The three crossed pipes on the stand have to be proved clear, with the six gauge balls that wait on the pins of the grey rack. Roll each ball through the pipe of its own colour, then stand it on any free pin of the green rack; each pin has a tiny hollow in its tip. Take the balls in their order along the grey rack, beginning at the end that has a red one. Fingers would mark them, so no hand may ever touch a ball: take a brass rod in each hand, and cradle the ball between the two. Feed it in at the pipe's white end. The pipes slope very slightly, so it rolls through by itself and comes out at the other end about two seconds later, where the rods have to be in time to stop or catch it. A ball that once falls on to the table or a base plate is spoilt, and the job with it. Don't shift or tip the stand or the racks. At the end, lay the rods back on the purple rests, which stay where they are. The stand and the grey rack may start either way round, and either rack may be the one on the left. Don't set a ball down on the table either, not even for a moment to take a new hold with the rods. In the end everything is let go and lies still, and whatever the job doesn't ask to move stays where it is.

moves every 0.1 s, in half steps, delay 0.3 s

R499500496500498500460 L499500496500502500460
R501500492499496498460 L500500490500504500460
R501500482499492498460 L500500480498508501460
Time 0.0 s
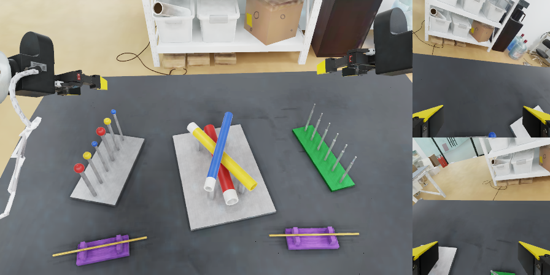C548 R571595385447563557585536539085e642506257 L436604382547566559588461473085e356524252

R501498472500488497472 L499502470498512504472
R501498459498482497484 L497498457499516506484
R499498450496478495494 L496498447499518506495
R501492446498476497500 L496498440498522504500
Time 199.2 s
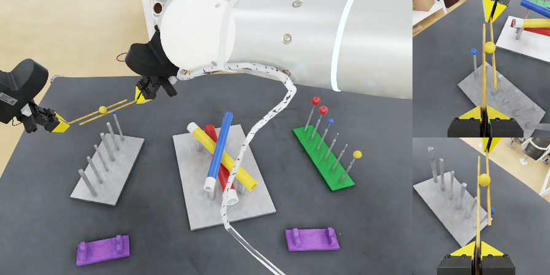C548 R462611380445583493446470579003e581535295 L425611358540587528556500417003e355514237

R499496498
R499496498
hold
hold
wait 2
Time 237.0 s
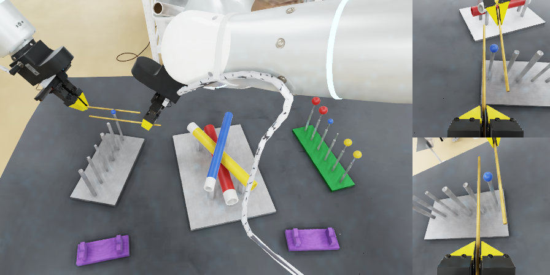C548 R465622368447583484517529594003e578530291 L425622384550586491482500402003e364541274

R503502508 L495500491
R504502505 L496500495
R501496502 L499496498
R500490500 L500490500
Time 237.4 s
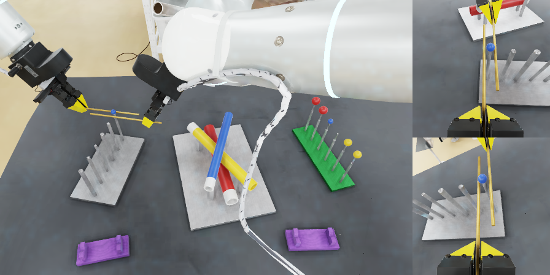C548 R465622370446583484518529594003e578531292 L425622383550586491482500402003e363540274

R498486501 L500486500
R498482501 L500480503
R500476503 L498476504
R501472504 L500472503
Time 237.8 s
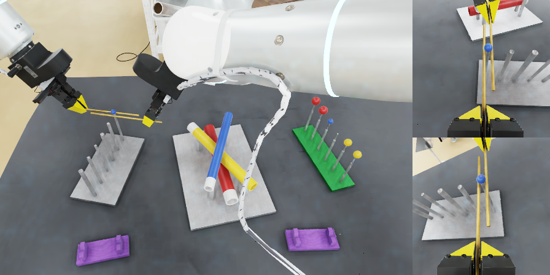C548 R466621370447583484518530594003e578531292 L425622382550586490482499402003e363540273

R501468504 L500468503
R501464504 L500464503
R500462503 L500462503
R500462503 L500462503
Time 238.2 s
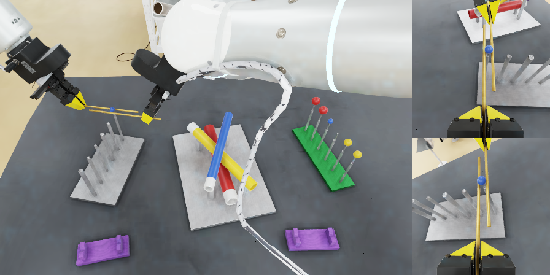C548 R465618370447583484518530594003e578530291 L425618382550586490482499402003e364539273

R501468502 L500468503
R501474502 L500472503
R502482499 L500480503
R500488497 L500484503
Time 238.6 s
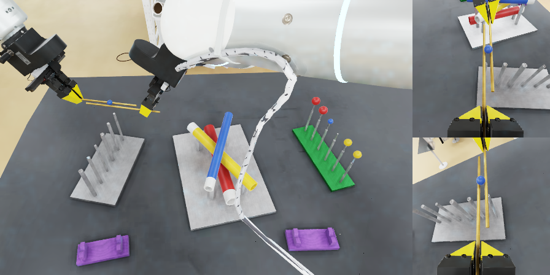C548 R465612371447583484518530594003e579528290 L425613382550586490482499402003e364537272

R500494500 L498492501
R500498500 L497498500
hold
hold
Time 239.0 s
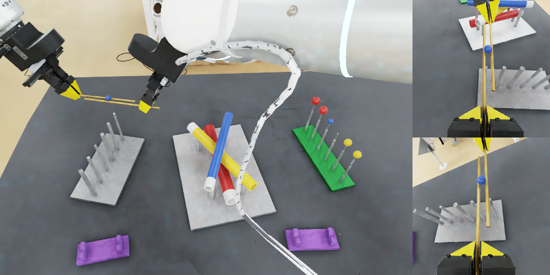C548 R466610371446583484518529594003e579527290 L425610382550586490482499402003e364536272

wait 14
R503500500 L503500498
R506500498 L505498496
R509500495 L507498492
R509500493 L510498490
R511500489 L514498486
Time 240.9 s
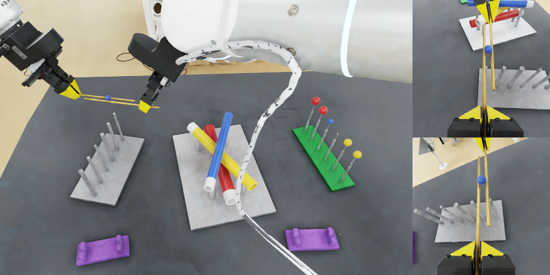C548 R466610370447583484518529594003e580526290 L425610382550586491482500402003e364535271

R513500485 L518498484
R518500481 L522498480
R521498478 L526496477
R523498477 L527496476
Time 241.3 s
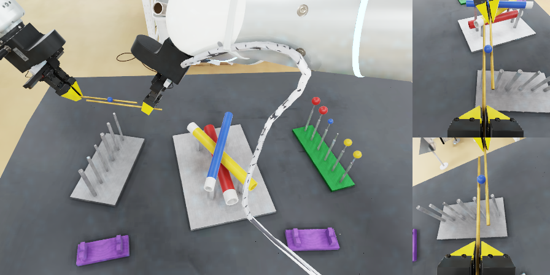C548 R468610369446583484517529594003e582525289 L426610380550586491483500402003e363534270

R523498477 L527496476
R523500477 L527494476
R523500477 L527494476
R523500477 L527494476
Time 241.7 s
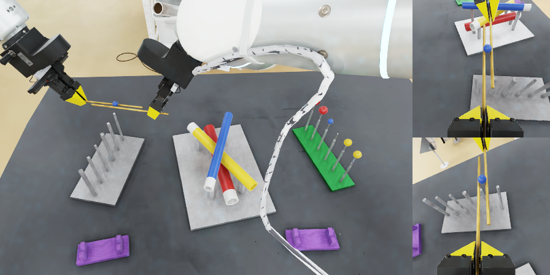C548 R472610365446583484518529594003e587521287 L430610377550586491483499401003e362532268

R523500477 L527496476
R521500478 L527496476
R523498477 L527496476
R523498477 L527496476
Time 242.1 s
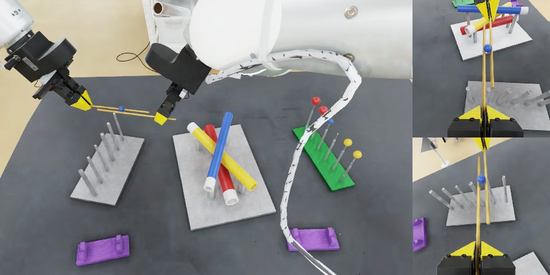C548 R476610361447583484518529594003e591518285 L434610372550586491483499401003e362531266

R521498478 L527496476
R521500478 L527496476
R523500477 L527496476
R523500477 L527496476
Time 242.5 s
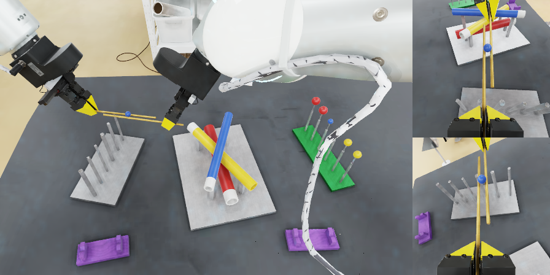C548 R480610357447583484517529594003e596515283 L438610368550586491483499401003e361529264

R523498477 L527496476
R523500477 L526498477
R521500478 L526498477
R521500478 L527498476
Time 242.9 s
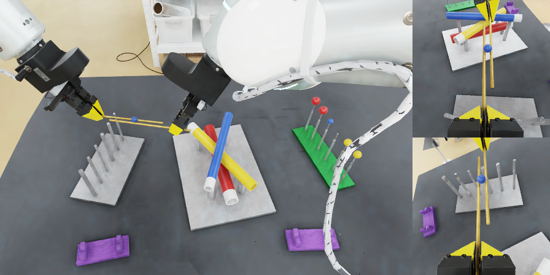C548 R484610353447583484517529594003e600513281 L443610364550586491483499401003e361527262

R523498477 L527496476
R523498477 L527496476
R521500478 L526496477
R521500478 L524498476
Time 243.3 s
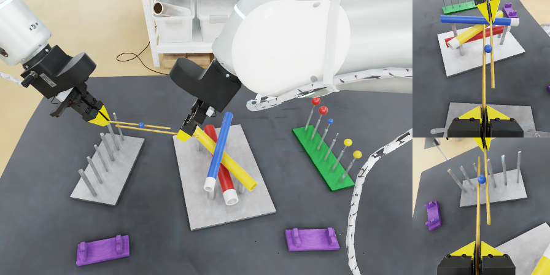C548 R489610348447583484517529594003e604511278 L447611360550586491483499401003e361526260

R524500479 L524498476
R522498480 L526496477
R521498481 L525496480
R516498485 L522496483
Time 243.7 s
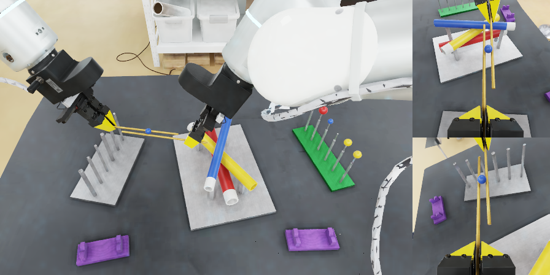C548 R493610344447583484517529594003e608509276 L451610356550586491483499401003e361525259

R514500486 L519498485
R511500489 L516498488
R510500490 L513496490
R508498494 L511496491
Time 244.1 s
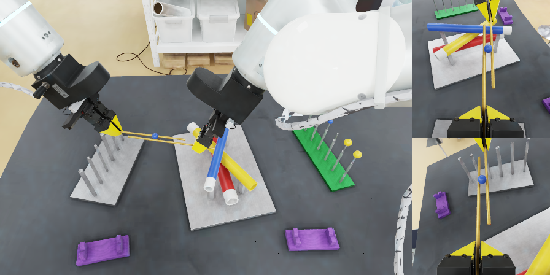C548 R497610341447583484517529594003e612507273 L455610353550586491483499401003e361524258

R506498495 L509496493
R506498495 L509498493
R506498495 L509498493
R505498496 L511496494
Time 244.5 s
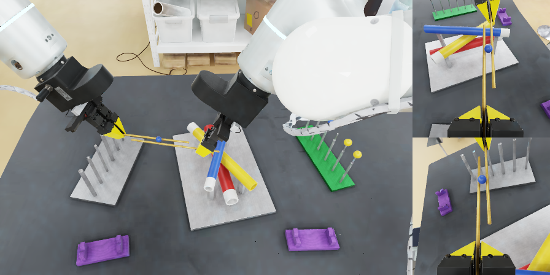C548 R498610339447583484517530594003e614506272 L457610351550586490483499402003e361523258

R505500496 L511496494
L506498498
hold
hold
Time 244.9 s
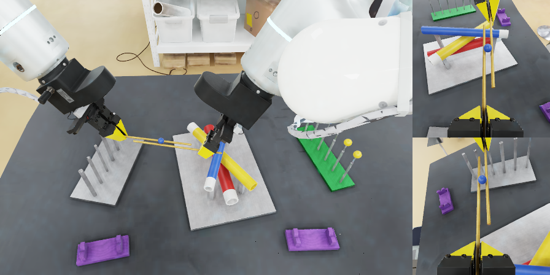C548 R500610338447583484517530594003e615506271 L458610350550586490483499402003e361523258

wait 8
L502500499
R503500498 L505498496
R506500495 L507498492
R509500493 L509498488
R513500487 L513500485
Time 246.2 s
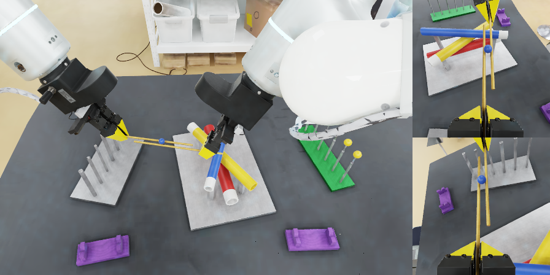C548 R500610338447583484518529594003e615506271 L459610349550586491482500402003e361523258

R516500485 L516500482
R520500480 L520500477
R521500478 L521500476
R523500477 L523500474
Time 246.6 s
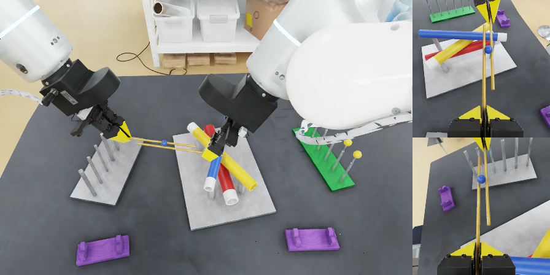C548 R502610336446583484518529594003e617505270 L461610348550586491483500402003e361522257

R524500479 L523500474
R524500479 L523500474
R524500479 L521500476
R524500476 L523500474
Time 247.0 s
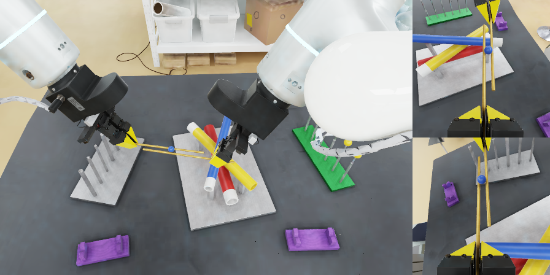C548 R506610332446583484518529594003e621504267 L465610344550586491483500402003e361521257

R524500476 L523500474
R523502477 L522502473
R524502479 L522502473
R524506479 L522506473
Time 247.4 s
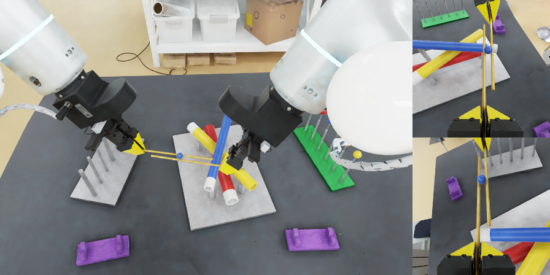C548 R510610328446583484518529594003e625503264 L469610340550586491483500401003e362521256

R524508479 L523510474
R524512479 L521514476
R522514480 L521514476
R522516483 L519516475
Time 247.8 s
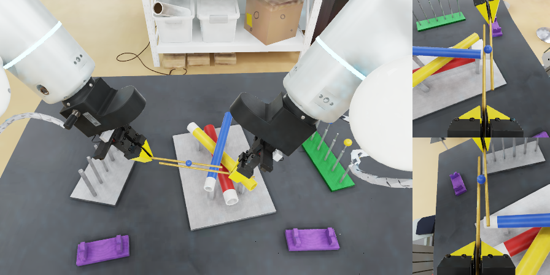C548 R514610324446583484518529594003e629502261 L473610335550586491483500401003e362520256

R522516483 L518518478
R519518485 L515522480
R516520485 L514524482
R514522486 L512524483
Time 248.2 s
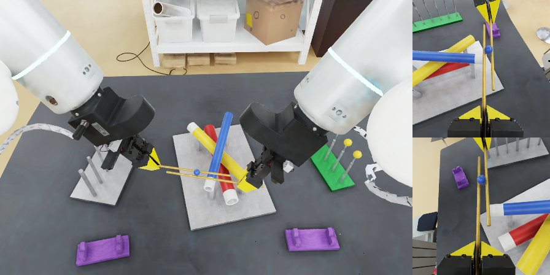C548 R518612320446583484517529594003e632502258 L477612332550586492483500402003e362520256

R514524489 L510526484
R513526490 L507526487
R510526490 L506528488
R508528491 L504528489
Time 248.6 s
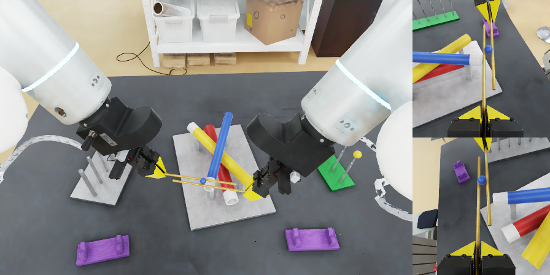C548 R521616318446583484517529594003e634503258 L479616330550586492482501402003e363521258

R507528492 L503528490
R503526495 L501526492
R502524496 L501524494
R502520499 L499522496
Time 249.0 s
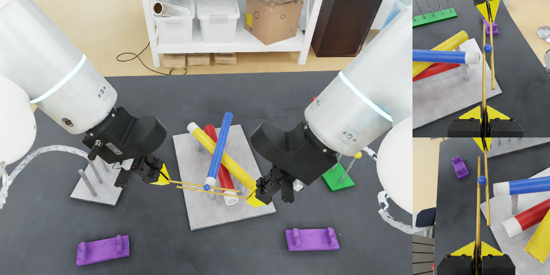C548 R522619316446583485518529594003e634503259 L481620328550586492482501402003e363523260

R503518498 L499520496
R502516499 L498516497
R500516497 L498516497
R500516497 L499514498
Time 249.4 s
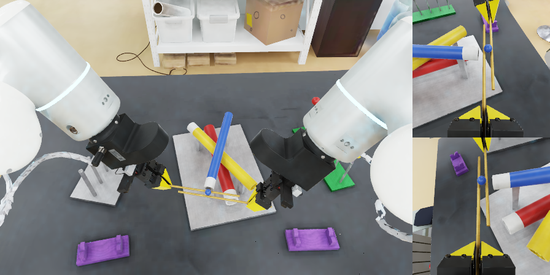C548 R522623316446583485518529594003e633504260 L481623328550586491482500402003e363524261

R502516499 L497516500
R501512502 L497512500
R501508502 L496512501
R498504501 L497506502
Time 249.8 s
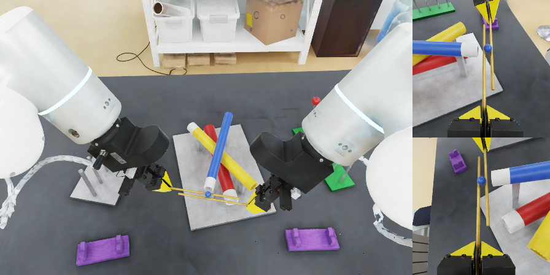C548 R522625316446583485518529594003e632504261 L481625328550586491482500402003e363525262

L498504501
hold
hold
hold
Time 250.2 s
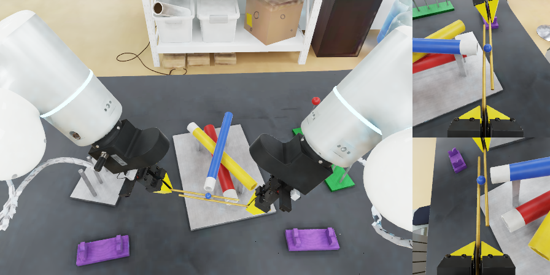C548 R522626316446583484518529594003e632505262 L481626328550586491482500402003e363525263

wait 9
R500498500
L499500498
R500496500
R498496501
R500494503
R499492506
R501490504
R499490506
R501490504
R500492503
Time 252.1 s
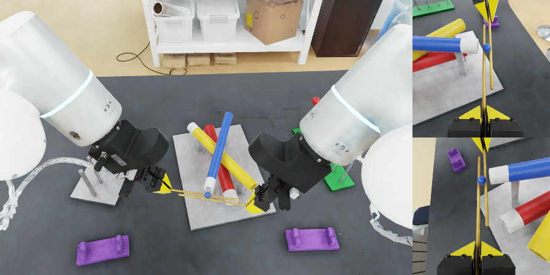C548 R522625317447583484518530594003e631505262 L481626328550586491482500402003e363526263

R498478504
R498466504
R502456519504500502498
R505458529506500501498
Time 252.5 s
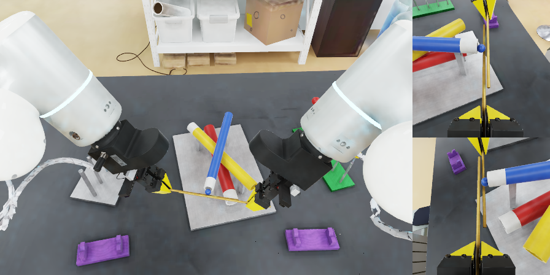C548 R522624317447583484518530594003e632505262 L481626328550586491482500402003e363526263

R509474547507500499498
R513488559510500500498
R517498568509502498498
R520504571509502498498
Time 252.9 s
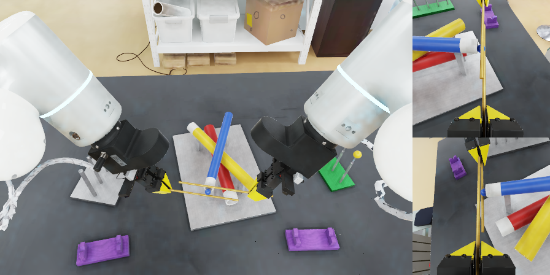C548 R523618321447583485517528595003e634504259 L481626328550586491482499402003e363526263

R520504574509502498498
R518504572507502499498
R520504574507502499498
R520504574509502498498
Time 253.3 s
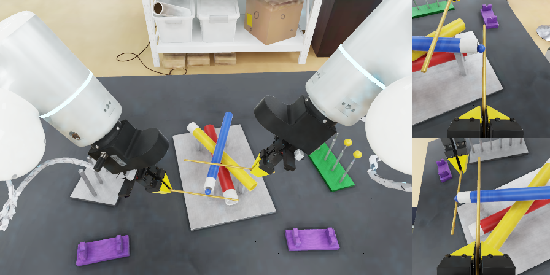C548 R525617333448585491517521596003e632505262 L481626328550586491482500402003e363526263

R521504572509502498498
R520504571509502498498
R520502574509502498498
R520502574509502498498
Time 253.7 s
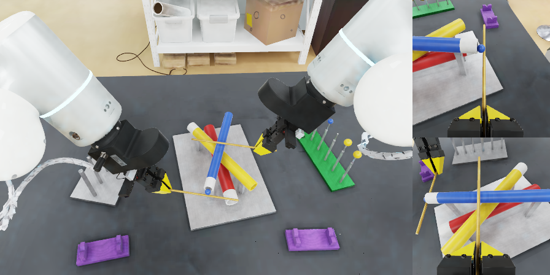C548 R529617347448585496517515597003e630507266 L481626328550586491482500402003e363526263

R518504572509502498498
R520504571509500498498
R520504571509500498498
R519504569508502497498
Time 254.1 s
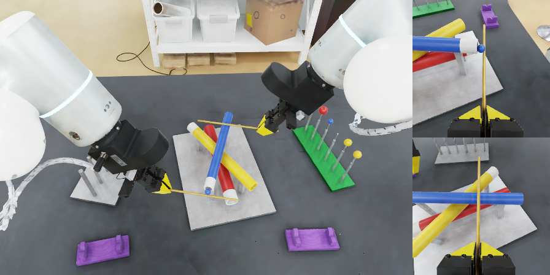C548 R532617361449586502518508598003e628509270 L481626328550586491482500402003e363526263

R513504543
R509508531504502499498
R509514531
R510526523
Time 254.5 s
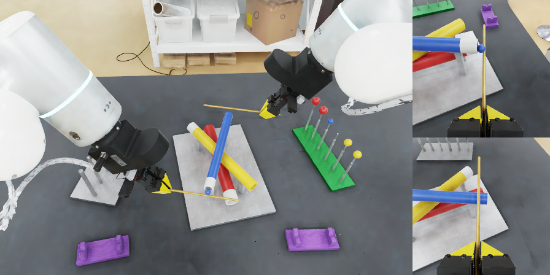C548 R535617373450586507518502598003e626512274 L481626328550586491482500402003e363526263

R507530512
R502530503
R503522500
R504518499
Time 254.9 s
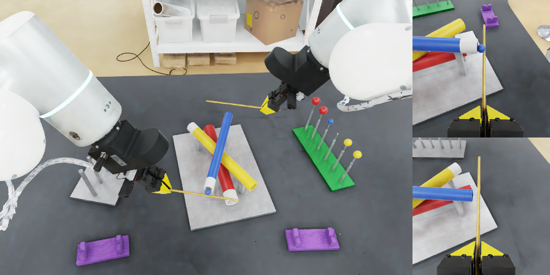C548 R536619378450586509518500598003e624514277 L481626328550586491482500402003e363526263

R503516498
R502516496
R501518494
R502516496
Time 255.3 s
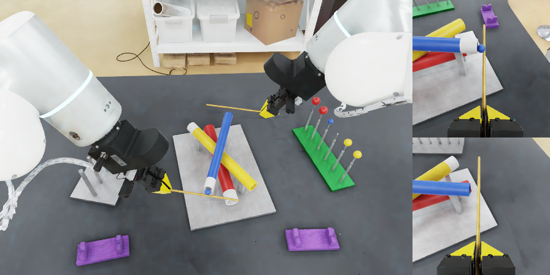C548 R536623379450586509519500598003e624516278 L481626328550586491482500402003e363526263

R502516496
R502512496
R502508496
R502504496
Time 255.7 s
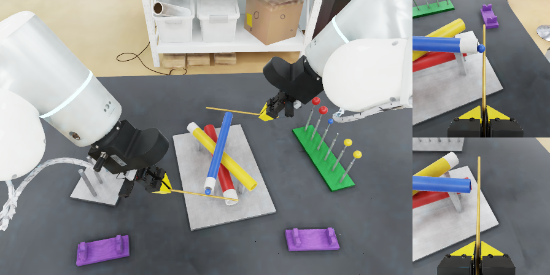C548 R536625378450586509519500598003e623516279 L481626328550586491482500402003e363526263

R502504499
hold
hold
hold
hold
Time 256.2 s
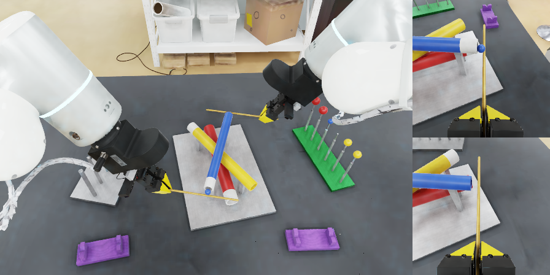C548 R536626378450586509519500598003e623517279 L481626328550586491482500402003e363526263

L498498501
R499500498
L500498503
L501498504
L502496506
L502494509
L503492508
L505492506
L504494502
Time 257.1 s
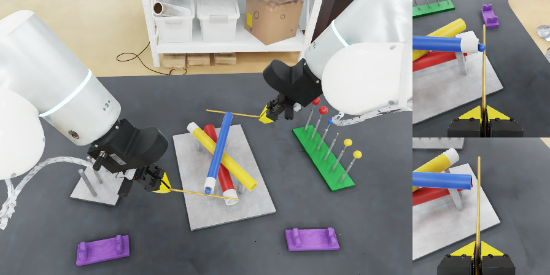C548 R536626378450586509519500598003e623517279 L480626328550586490482499402003e363525263

L503494500
L502484499
L501472494
L505458506
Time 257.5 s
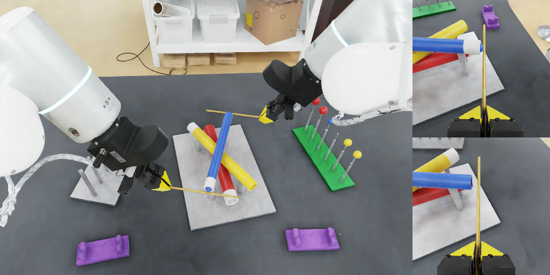C548 R536626378450586509519500598003e623517279 L480625329550586491482499402003e363525262

L508452519
L512466544
L514480563
L519494569
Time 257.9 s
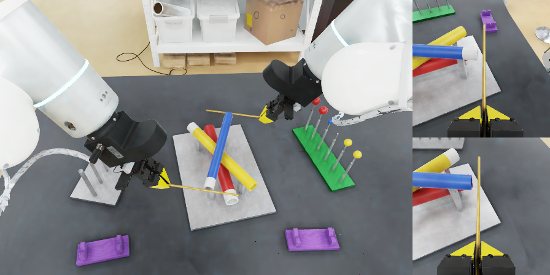C548 R536626378450586509519500598003e623516279 L481621328549586489482498402003e364524261

L522496574
L522496577
L522496577
L522496577
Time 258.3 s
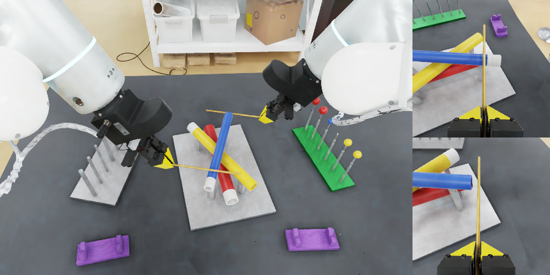C548 R536626378450586509519500598003e623516279 L482618339549586490482499402003e367525266

L522496577
L522496577
L522496577503500500497
L524496575
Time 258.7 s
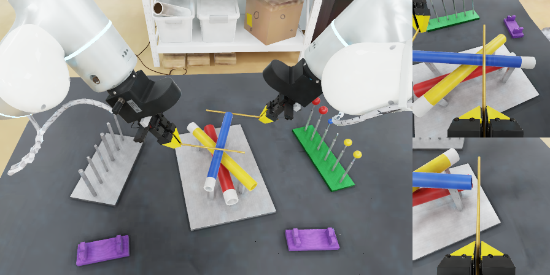C548 R536626378450586509519500598003e623516279 L486618352549586490482499402003e373530274

L524496575
L522498577
L521498578
L522498577
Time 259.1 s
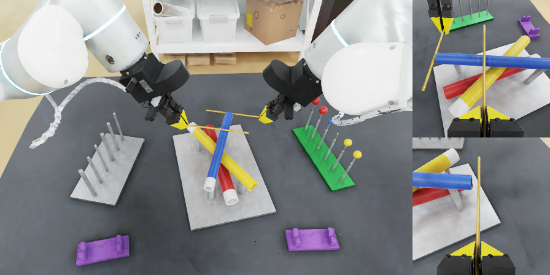C548 R536626378450586509519500598003e623516279 L489617366549587490482499402003e380535281

L522498577
L515498549
L514500540
L512502539
